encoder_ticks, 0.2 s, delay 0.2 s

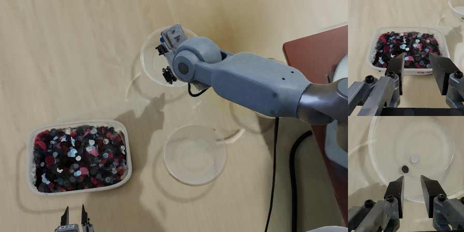R joints -13 74 -50 54 92 -41 33, 581 -63 76, 29 8 -95, 24 -97 0, 22. L joints 118 -69 -34 -123 -17 11 0, 291 243 231, 81 -13 -57, -15 -99 1, 31. Camera 110 79 1428, 26 -8 -96, -29 -96 0
1899,2893,1484,2668,3097,1586,2427,22,3392,1263,1663,650,1858,2172,2044,31

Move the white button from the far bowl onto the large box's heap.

1935,2902,1415,2645,3152,1610,2416,20,3392,1263,1663,650,1858,2172,2044,30
